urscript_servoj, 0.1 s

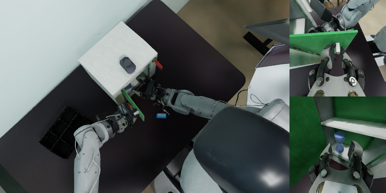R joints -85 -76 62 -92 -80 3 -4, 491 -45 141, 91 42 -5, 42 -91 0, 54. L joints 18 -43 -7 -87 44 -57 1, 382 56 210, -17 -85 -50, -98 20 0, 12. Camera 253 126 1334, 14 -13 -98, -70 -71 0
servoj([-1.4764, -1.3349, 1.0779, -1.6078, -1.3988, 0.0576, -0.0685]) # right
rq_move(142) # right
servoj([0.3122, -0.7467, -0.1165, -1.5134, 0.7685, -1.0030, 0.0252]) # left
rq_move(230) # left

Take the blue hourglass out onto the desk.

servoj([-1.4193, -1.3666, 1.0706, -1.5508, -1.3977, 0.0508, -0.0618]) # right
rq_move(141) # right
rq_move(255) # left
